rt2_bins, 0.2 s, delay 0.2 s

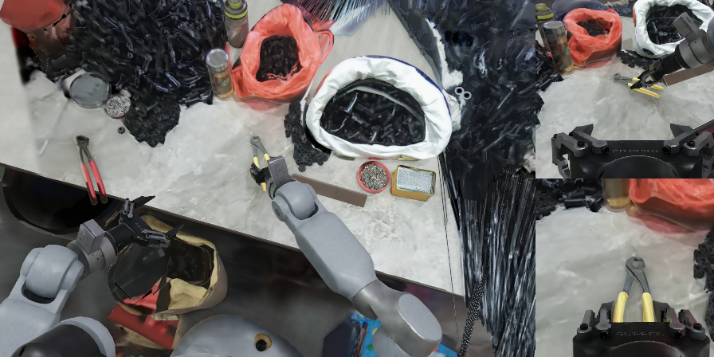R 575 225 20, 47 53 -71, 74 -67 -1, 51. L 301 330 181, 78 -23 -58, -27 -96 1, 102. Camera 160 -7 1143, 31 16 -94, 46 -89 0

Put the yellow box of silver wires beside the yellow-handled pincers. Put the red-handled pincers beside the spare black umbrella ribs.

0 128 128 128 128 128 127 81 128 128 128 128 128 128 0
